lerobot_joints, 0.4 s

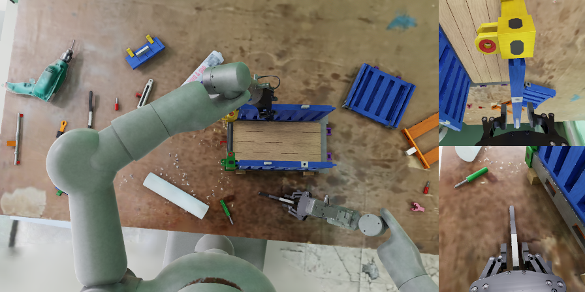R joints -1 87 -42 -110 40 -16 41, 256 -192 23, 10 82 -57, 99 -11 2, 23. L joints -109 11 110 -64 106 -42 49, 504 -73 226, 6 -49 -87, 99 14 -1, 31. Camera 265 32 1150, 12 2 -99, 16 -99 0
{"right_j1.pos": -1.3, "right_j2.pos": 86.8, "right_j3.pos": -41.6, "right_j4.pos": -110.1, "right_j5.pos": 39.8, "right_j6.pos": -15.9, "right_j7.pos": 41.0, "right_grip.pos": 32, "left_j1.pos": -109.5, "left_j2.pos": 10.6, "left_j3.pos": 109.7, "left_j4.pos": -64.4, "left_j5.pos": 106.4, "left_j6.pos": -42.1, "left_j7.pos": 49.1, "left_grip.pos": 43}

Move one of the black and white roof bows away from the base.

{"right_j1.pos": -1.4, "right_j2.pos": 86.5, "right_j3.pos": -41.7, "right_j4.pos": -110.4, "right_j5.pos": 39.6, "right_j6.pos": -15.4, "right_j7.pos": 40.2, "right_grip.pos": 12, "left_j1.pos": -109.5, "left_j2.pos": 10.6, "left_j3.pos": 109.7, "left_j4.pos": -64.4, "left_j5.pos": 106.4, "left_j6.pos": -42.1, "left_j7.pos": 49.1, "left_grip.pos": 45}
